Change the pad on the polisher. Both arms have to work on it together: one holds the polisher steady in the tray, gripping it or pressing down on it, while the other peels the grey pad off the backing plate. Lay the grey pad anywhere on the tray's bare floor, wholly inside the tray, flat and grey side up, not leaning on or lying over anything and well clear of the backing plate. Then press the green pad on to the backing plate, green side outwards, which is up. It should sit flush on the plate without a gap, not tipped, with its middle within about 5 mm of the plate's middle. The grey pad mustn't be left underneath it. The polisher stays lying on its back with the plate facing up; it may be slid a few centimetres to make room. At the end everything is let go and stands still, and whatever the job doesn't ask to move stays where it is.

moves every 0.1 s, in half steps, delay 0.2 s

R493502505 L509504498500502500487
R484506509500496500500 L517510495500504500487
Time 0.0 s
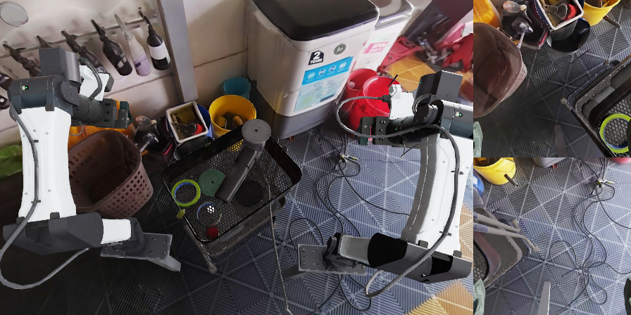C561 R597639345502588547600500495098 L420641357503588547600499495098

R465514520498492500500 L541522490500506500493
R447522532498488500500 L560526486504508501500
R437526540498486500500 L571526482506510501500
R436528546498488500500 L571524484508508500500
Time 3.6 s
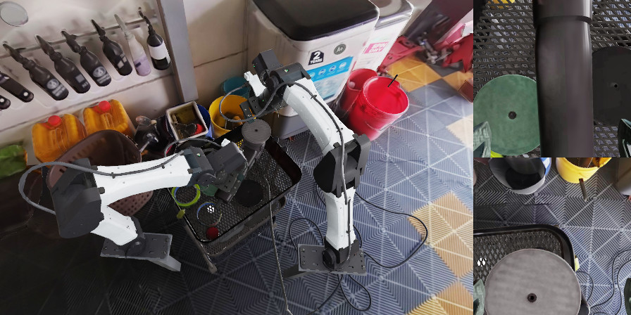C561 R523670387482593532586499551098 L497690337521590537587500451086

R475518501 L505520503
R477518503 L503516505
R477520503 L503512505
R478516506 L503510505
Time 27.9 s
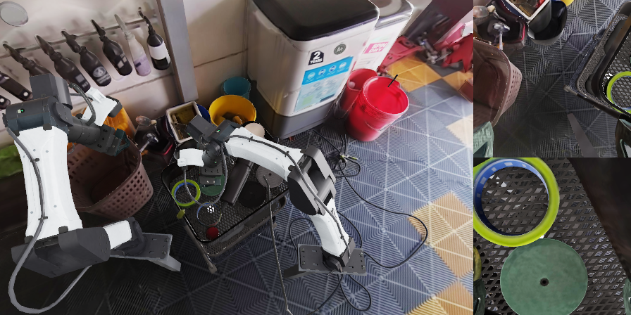C561 R477696342467594498487497599097 L422649346517589542592501461083

R507512485490498498500
R507512485491498496500
R507512485491498496500
R507512487493500496500
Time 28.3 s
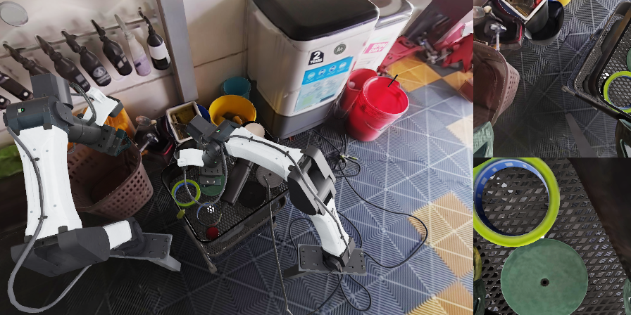C561 R477696342467594498486497599097 L422649346518589542592500460083

R507508487494500499500
R506506489494500499500
R506504489494500499500
R504500491
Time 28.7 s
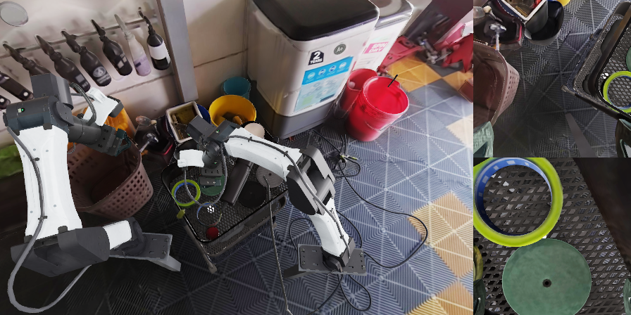C561 R477697341467594497486499599097 L423649346518589542592500460083

R504500491
R502506490
R500510490
R496524489
R492538488
R490548488
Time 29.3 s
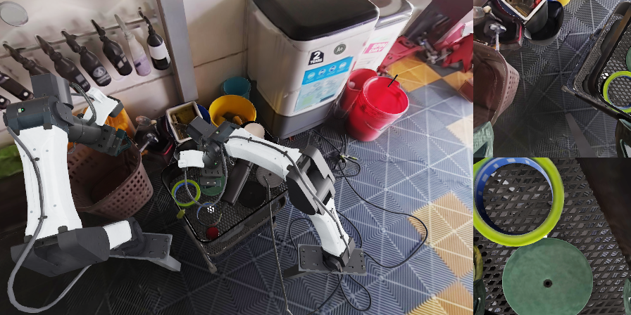C561 R477697341467594497486499599097 L423649346518589542592500460083

R490554488494502499500
R492548490
R493542493
R493534494
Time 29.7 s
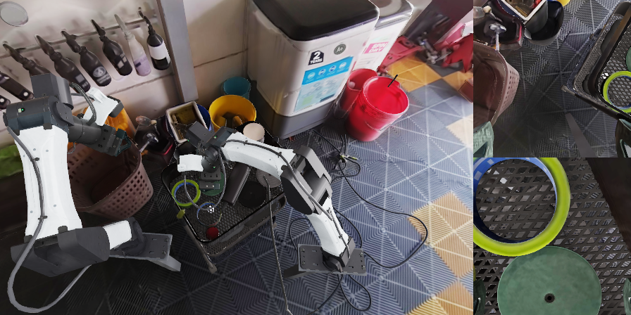C561 R476704340468595496486499599097 L423649346518589542592500460083

R495532493
R497532493
R500532492
R504530493
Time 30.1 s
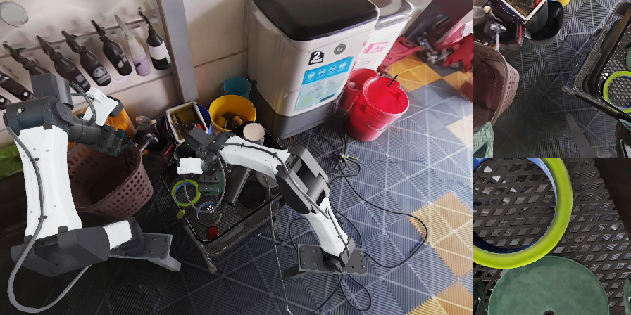C561 R475708340467594496486499599097 L423649346518589542592500460083

R506526493495502497500
R509520494495502495500
R513516495497502493500
R515512495497502493500
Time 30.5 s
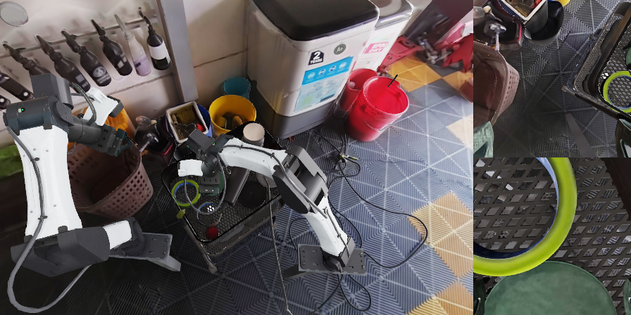C561 R475711340468595496486499599097 L423649346519589542592500460083

R519510496497502493500
R521510496498502491500
R523510497498502491500
R523508498498502491500
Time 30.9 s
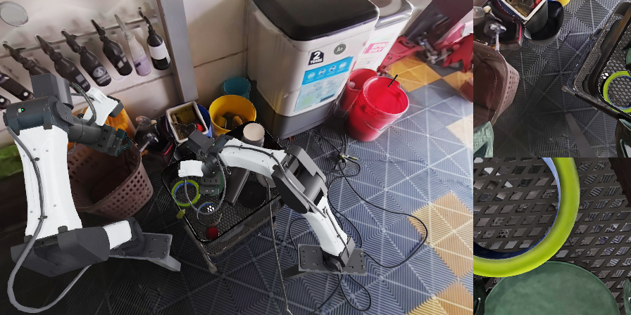C561 R476712340468595496486500599097 L423649346519589542592500460083

R525508499498502491500
R525508499498502491500
R523508497498502491500
R521506496498500491500
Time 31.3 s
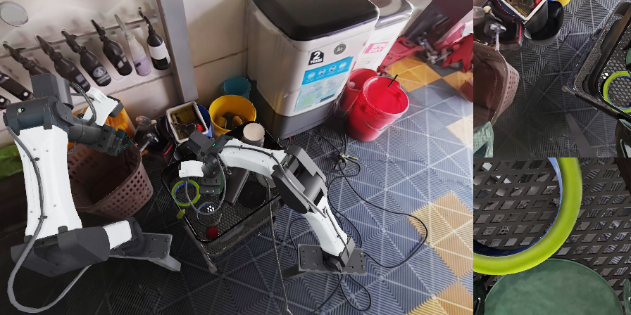C561 R476712340469595496486500599097 L423649346519589542592500460083

R521506496498500491500
R519504498499500494500
R516504499499502494500
R516504499499502494500
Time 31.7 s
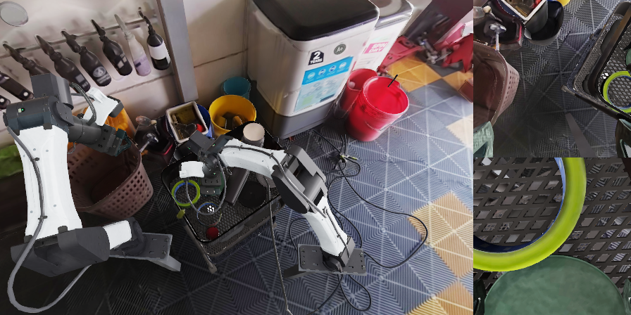C561 R477713340470595495486500599097 L423649346519589542592500460083

R516504499
R516504499
R516502499
R516502499
R516502499
R516504499
R516504499
R515502499
R513502498
R511502498
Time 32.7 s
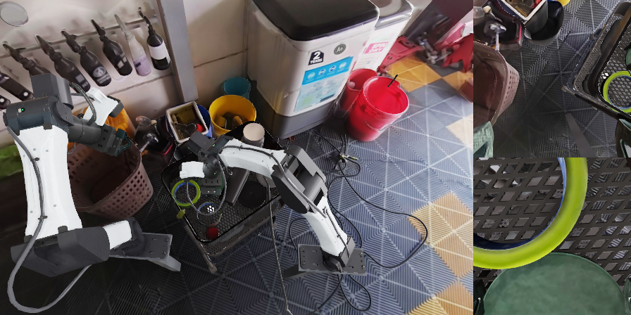C561 R478713340471596496486500599097 L423649346519589542592500460083

R511500498
R511500498
R511500498
R511500498
R511500498
R511500498
R509500498
R504498499
R502496500
R500496500
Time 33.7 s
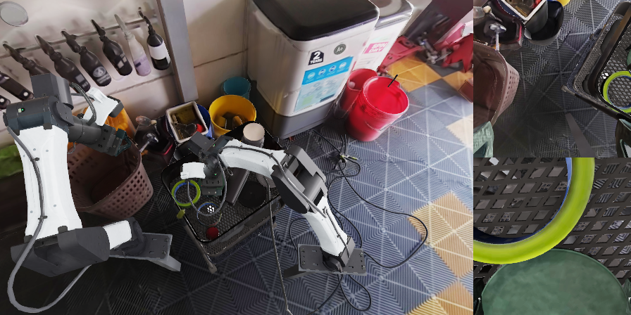C561 R479714339473596495486501599097 L423649346519589542592500460083

R500496500
R500496500500500500490
R502496500500500500490
R502496502500500502491
R500496502500500502492
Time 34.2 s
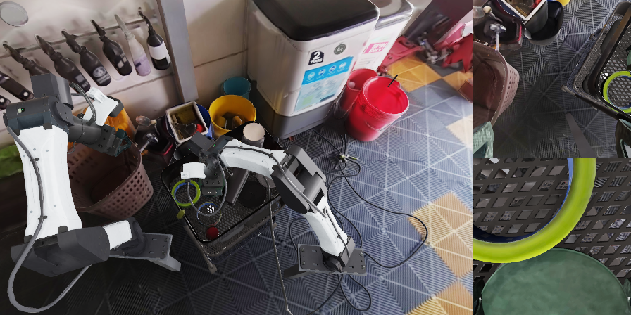C561 R479714339473596495486501599096 L423649346519589542592500460083

R500496500500500502492
R500496500
R500496502
R500496500
R500496500
R500496500
R500496500
R500496500
R500496500
R500496500
R500496500
R500496500
R500496502
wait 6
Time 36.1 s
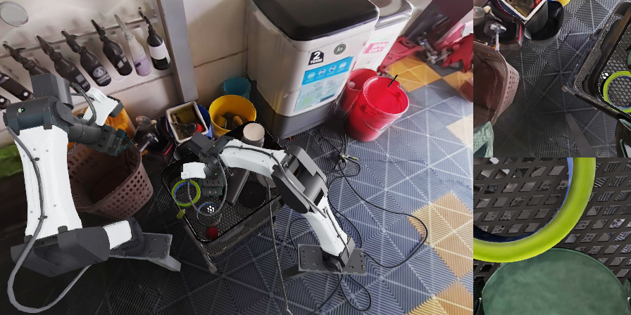C561 R479714339473596495486502599096 L423649346519589542592500460083

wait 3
R500496502
R499494504
R498492508
R498488512
R495482515
R488478518
R486476518
R489480516
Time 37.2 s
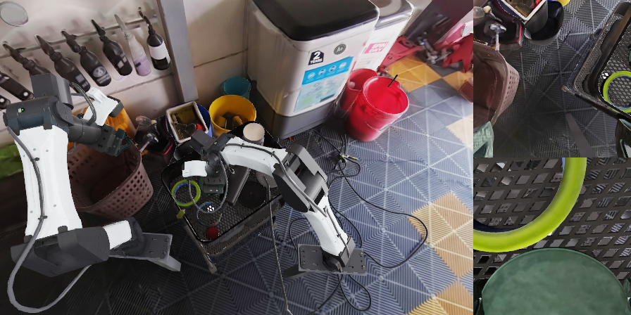C561 R480712340473596494487502599096 L423649346519589542592500460083

R492478511
R492476509
R493466503
R494454501
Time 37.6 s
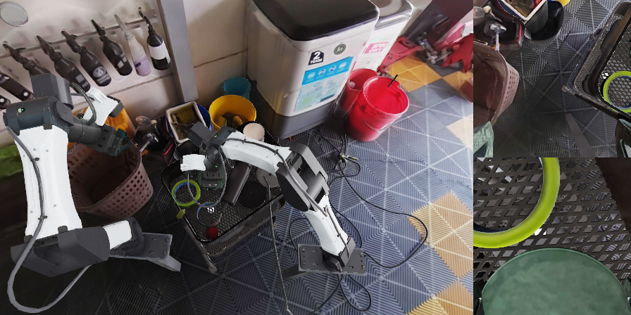C561 R479707343472596496487501599096 L423649346519589542592500460083

R500446502498504498490
R507438506498508498490
R522434515498520498490
R532426525498530498490
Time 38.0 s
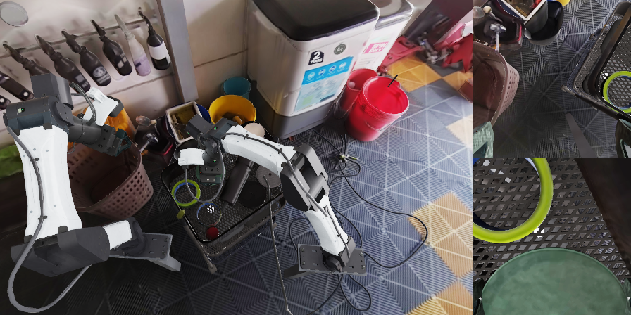C561 R478699344472596496487501599096 L423649346519589542592500460083

R544418535500542498490
R550410545502550500490
R554414546504556501490
R554424546504558501490
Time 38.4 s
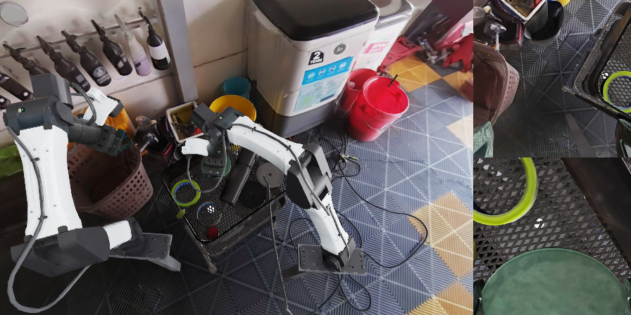C561 R484691348473596497500503600096 L423649346519589542592500460083

R550442545504560501490
R546454544504560501490
R544464546506560501490
R544470546506560499490
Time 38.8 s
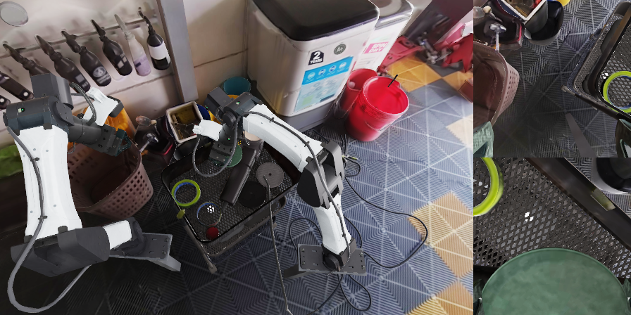C561 R493682355474596504527503596096 L423649346519589542592500460083

R546474544506562499490
R546478546504562499490
R548480544504562501490
R548478546506562501490
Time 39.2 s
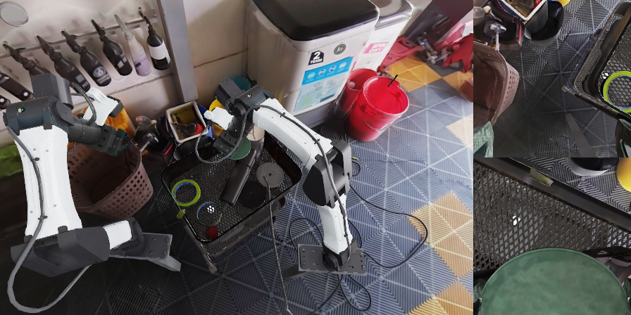C561 R500678362477597512553502585096 L423649346519589542592500460083

R530478533508546502490
R527480530508538500490
R525482527508532500490
R525484527506530499490
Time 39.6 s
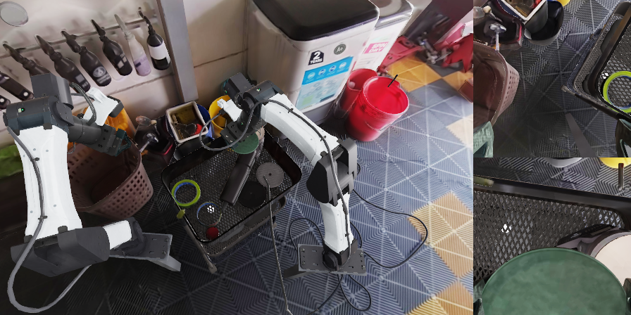C561 R507678367481597517573502568096 L423649346519589542592500460083

R525486527508524502490
R521486527508518502490
R516488524508514502490
R512488521508510502490
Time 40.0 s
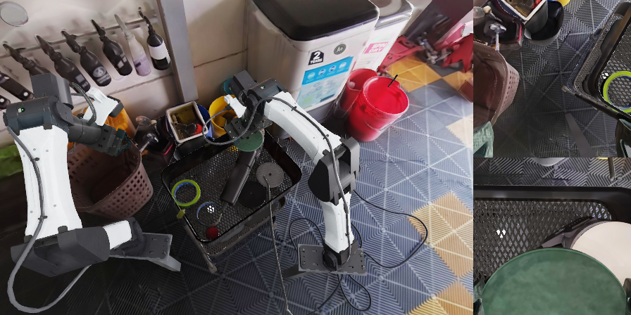C561 R512678370484597518581502559096 L423649346519589542592500460083

R507488518508508500490
R507490518508506500490
R507492518508506500490
R507492516508504502490
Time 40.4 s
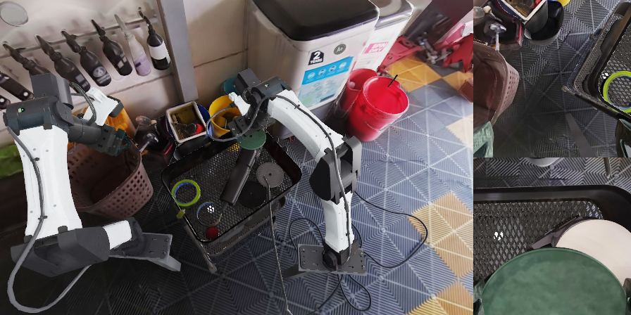C561 R514678372485597519583502556096 L423649346519589542592500460083

R505492515508504500490
R500492512510502502490
R495488513510502502490
R493486513510502502490
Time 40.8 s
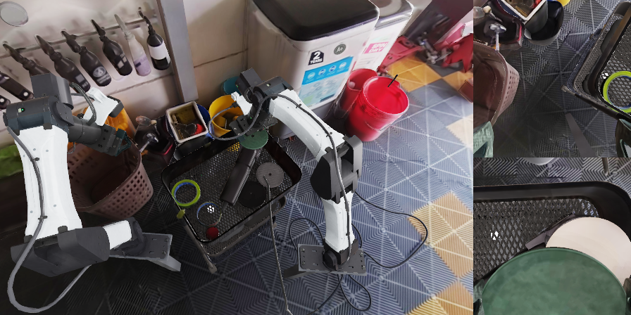C561 R516679372485597518583502555096 L423649346519589542592500460083

R493484515510502502490
R493484515510502502490
R493484515510502502490
R493484515510502502490
R493484515510502502490
R491484513510502502490
R491484513509500504490
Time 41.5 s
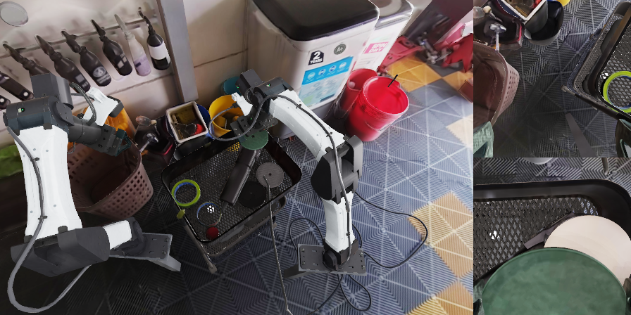C561 R516679372486597518584502555096 L423649346519589542592500460083

R494486509507500504490
R497488505
R497490504
R498492502
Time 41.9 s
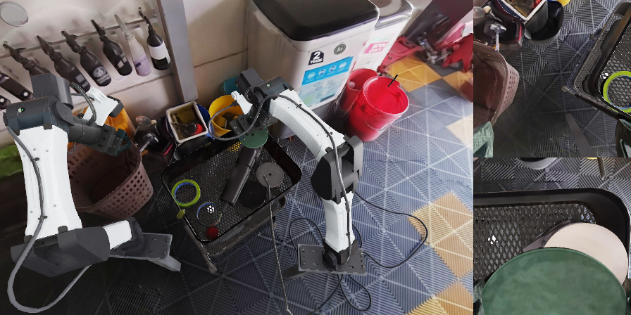C561 R516678374485597521584501555096 L423649346519589542592500460083

R498492502
R498492500
R498492500
R498492500
R500492500
R500492500
R498492500
R498494500
R498492500
R500494500
R500494500
R500494500
R500494502
R499496504
R502496509500500500490
R501498515
R503502515
R505516513495500495490
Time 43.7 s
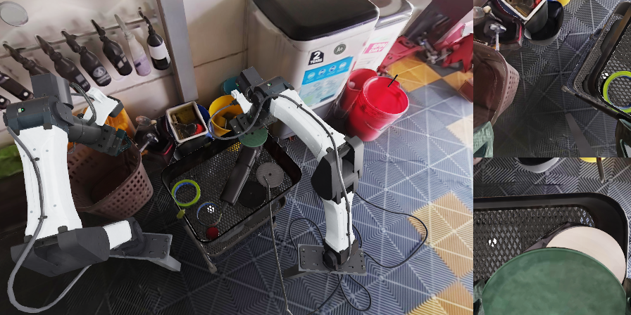C561 R515677375484596523584501555096 L423649346519589542592500460083

R506530511491500494490
R504534511491498492490
R506540511489498492490
R508540512489498492490
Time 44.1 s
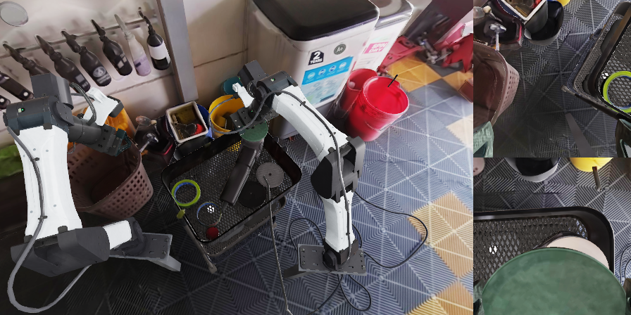C561 R515673378483595526584501554096 L423649346519589542592500460083

R508538512489498494490
R508538510489498494490
R506540511489498494490
R504538511489498494490
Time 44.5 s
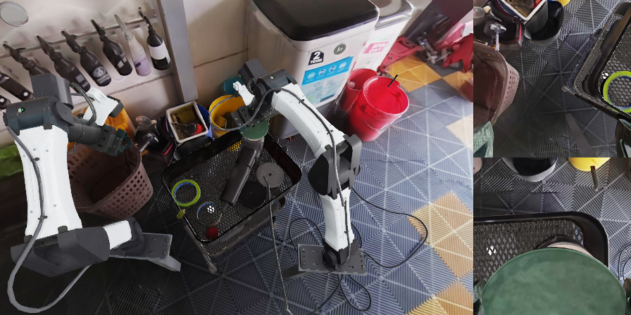C561 R516674380484595525584500554096 L423649346519589542592500460083

R504542509489498494490
R505544505489498494490
R504546501489498494490
R502548498489498494490
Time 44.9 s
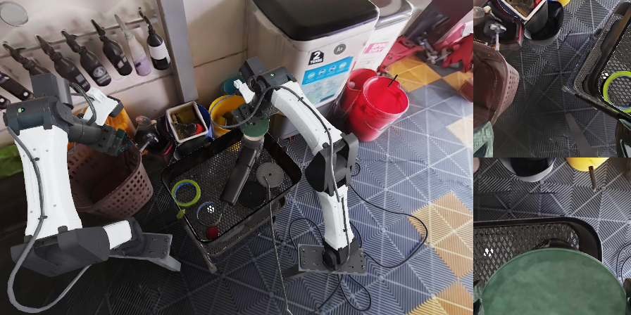C561 R517675383484596525584500554096 L423649346519589542592500460083

R501550496489498494490
R501552496489498494490
R501554496489498494490
R501554496491498494490
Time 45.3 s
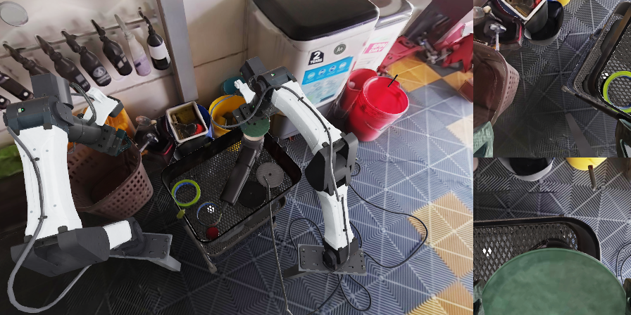C561 R517676383485596525584500554096 L423649346519589542592500460083

R500554498491498494490
R501550496491498496490
R498542498493498496490
R498542498493498496490
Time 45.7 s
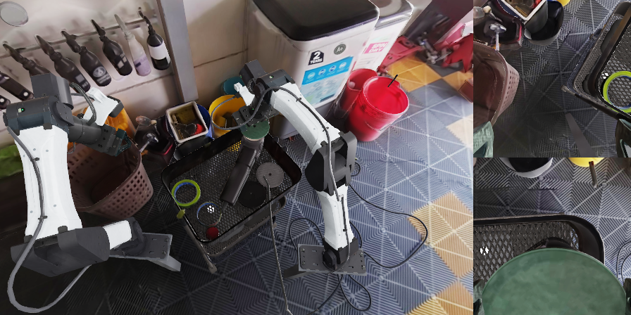C561 R517679383486596523584500554096 L423649346519589542592500460083

R500542498493498496490
R501542496493498496490
R501542494493498496490
R501540494493498496490
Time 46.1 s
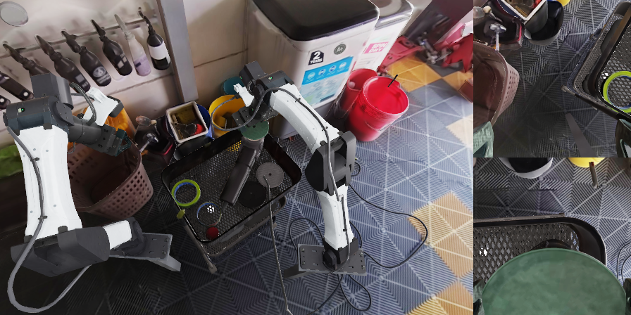C561 R517680383485596523584500554096 L423649346519589542592500460083

R501536494493498496490
R501532496495498497490
R501534496495498497490
R501534494495498497490
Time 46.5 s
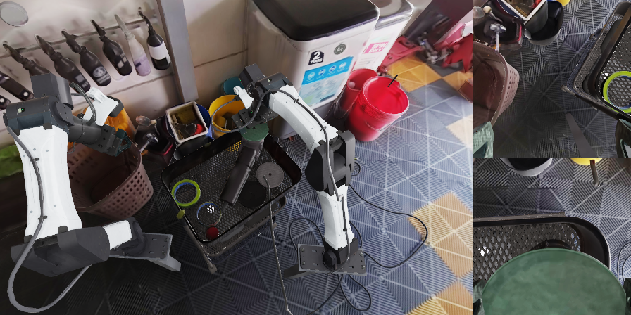C561 R517682383486596523584500554096 L423649346519589542592500460083

R501532494495498497490
R501530494495498497490
R501530494494498499490
R500500500500500500490
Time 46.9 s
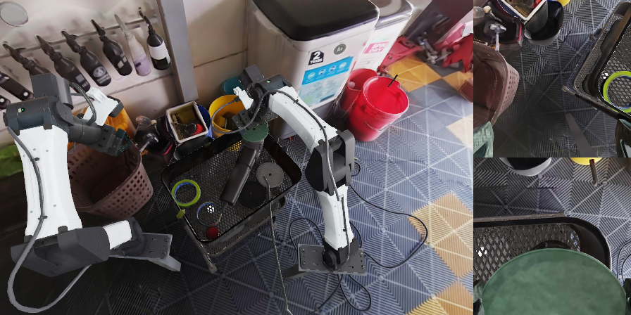C561 R517684383486596523584499554096 L423649346519589542592500460083

hold
hold
hold
R500502500500500500514
hold
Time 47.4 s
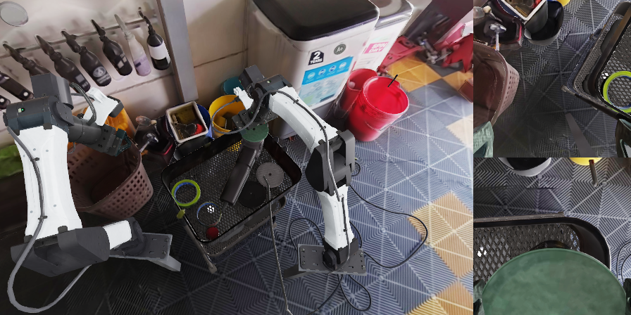C561 R517684383486596523584499554096 L423649346519589542592500460083

hold
hold
hold
hold
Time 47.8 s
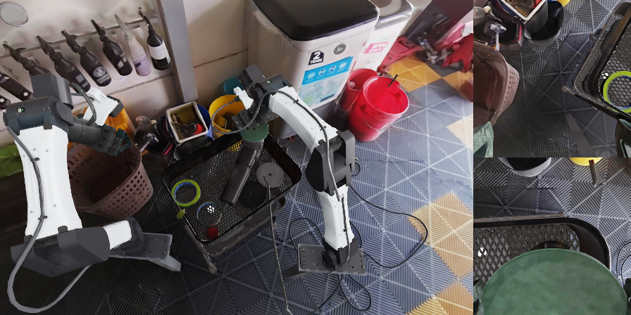C561 R517683383486596523584499554097 L423649346519589542592500460083

hold
R500502500
R498500502
R495500505500500502500
R492490511502500502500
R491482514504500503500
R497470516504500503500
R504468513502500500500
R530466512500504500500
R554468515500506502500
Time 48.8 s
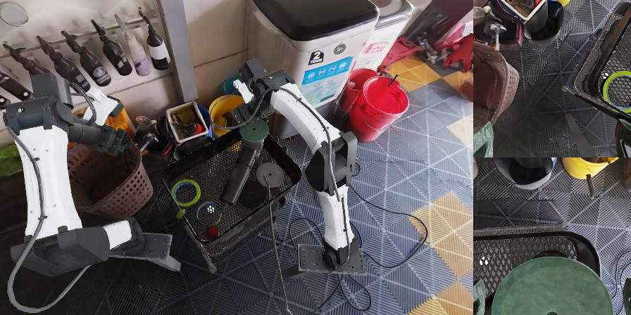C561 R516676386483594529584499554097 L423649346519589542592500460083

R574478515498508502500
R582470517502506502500
R579458512505504505500
R551464502505500505500
